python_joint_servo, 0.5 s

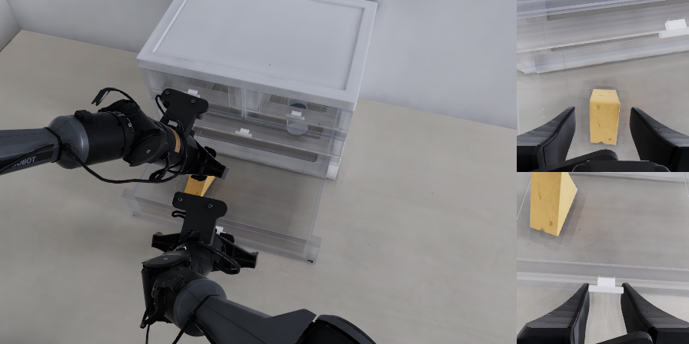R joints 59 127 -81 -58 43 105, 309 78 29, 65 2 -76, 5 -100 2, 29. L joints -26 107 -65 14 25 -23, 414 149 86, 48 -8 -88, -17 -98 0, 50. Camera 33 -78 692, 53 16 -83, 28 -96 0
right.servo_j([1.027, 2.220, -1.409, -1.018, 0.757, 1.834])
right.gripper.move(0.029)
left.servo_j([-0.458, 1.866, -1.137, 0.236, 0.444, -0.394])
left.gripper.move(0.050)

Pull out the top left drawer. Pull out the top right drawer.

right.servo_j([1.020, 2.220, -1.415, -1.007, 0.760, 1.817])
right.gripper.move(0.024)
left.servo_j([-0.399, 1.634, -1.078, 0.481, 0.391, -0.628])
left.gripper.move(0.051)
